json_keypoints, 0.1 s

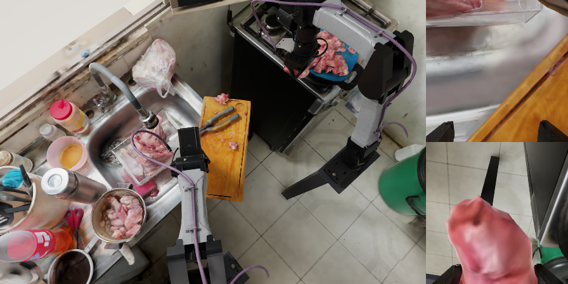R 326 -334 285, -21 2 -98, 18 -98 -6, 40. L 331 130 214, 32 -6 -95, -5 -100 5, 46. Camera 114 193 1064, 25 -19 -95, -63 -77 -1
{"right": {"points": [351.4, -336.7, 402.6, 320.4, -304.4, 287.3, 331.3, -363.2, 283.4]}, "left": {"points": [292.3, 136.8, 327.7, 329.2, 96.7, 215.7, 332.6, 162.6, 212.7]}}

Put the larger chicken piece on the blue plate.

{"right": {"points": [346.2, -423.0, 411.1, 331.9, -409.7, 292.2, 328.9, -429.5, 292.1]}, "left": {"points": [281.5, 66.7, 338.9, 287.4, 27.3, 219.9, 319.7, 93.1, 222.3]}}
